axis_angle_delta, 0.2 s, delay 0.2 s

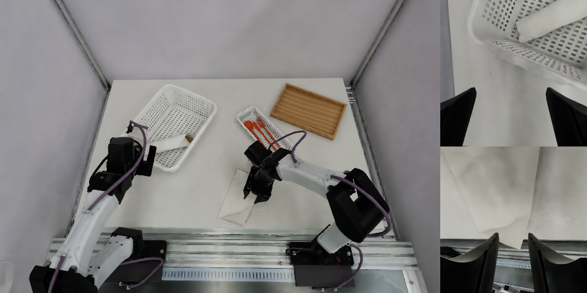R 182 -84 56, 3 21 -98, -35 -91 -21, 35. L 273 318 167, 75 14 -64, -7 -95 -30, 85. Camera -129 -3 983, 48 3 -87, 2 -100 -3

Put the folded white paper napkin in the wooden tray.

right position: -0.4 -1.1 -1.3; rotation: -0.95 0.29 -0.09 12.6; gripper: 3.6
left position: 0.0 0.0 0.0
